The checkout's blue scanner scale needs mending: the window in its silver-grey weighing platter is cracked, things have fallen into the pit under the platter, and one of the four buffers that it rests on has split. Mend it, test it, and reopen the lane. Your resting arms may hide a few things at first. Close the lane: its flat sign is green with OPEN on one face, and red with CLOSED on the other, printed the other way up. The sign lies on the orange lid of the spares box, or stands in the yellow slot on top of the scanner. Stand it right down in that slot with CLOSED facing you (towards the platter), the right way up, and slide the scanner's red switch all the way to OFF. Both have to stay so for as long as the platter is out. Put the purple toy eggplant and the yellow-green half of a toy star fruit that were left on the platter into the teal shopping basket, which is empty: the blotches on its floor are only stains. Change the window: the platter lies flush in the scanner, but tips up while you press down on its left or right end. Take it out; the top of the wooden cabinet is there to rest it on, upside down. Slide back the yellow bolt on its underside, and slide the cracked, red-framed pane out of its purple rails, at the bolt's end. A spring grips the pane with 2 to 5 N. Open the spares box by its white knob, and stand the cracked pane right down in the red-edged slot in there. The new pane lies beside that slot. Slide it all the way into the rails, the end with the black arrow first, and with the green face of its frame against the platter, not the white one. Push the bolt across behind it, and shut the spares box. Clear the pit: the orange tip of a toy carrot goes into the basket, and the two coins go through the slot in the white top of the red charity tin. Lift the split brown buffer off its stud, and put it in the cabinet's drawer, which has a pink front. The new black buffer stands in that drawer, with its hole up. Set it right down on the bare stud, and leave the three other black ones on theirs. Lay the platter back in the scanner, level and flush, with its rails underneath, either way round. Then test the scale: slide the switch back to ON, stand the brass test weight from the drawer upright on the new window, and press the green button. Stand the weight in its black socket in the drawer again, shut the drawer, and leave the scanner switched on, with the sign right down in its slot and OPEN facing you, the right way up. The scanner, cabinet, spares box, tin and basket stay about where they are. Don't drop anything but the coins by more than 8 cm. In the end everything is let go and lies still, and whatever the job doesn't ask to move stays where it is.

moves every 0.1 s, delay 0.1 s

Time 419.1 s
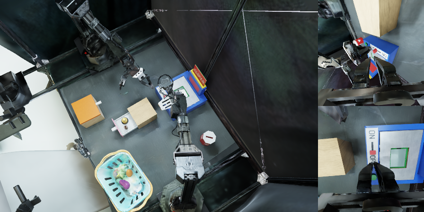C573 R510779342483594529588501548000 L489766354557560444478577560019

R499496501 L476500471513502506516
R500497501 L475500470513501506500
R500497501 L474501469513499507500
R499497501 L477502472512499506500
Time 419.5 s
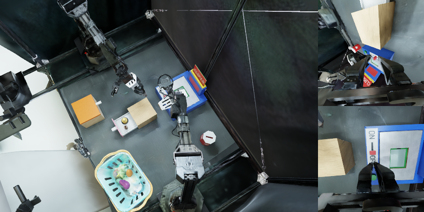C573 R510779342483594529588501548000 L481766346552571453474566570035

R500497501 L476503472513498509500
R500498500 L475505471514497512500
R500498500 L481504477510498509500
L480504476509498510500
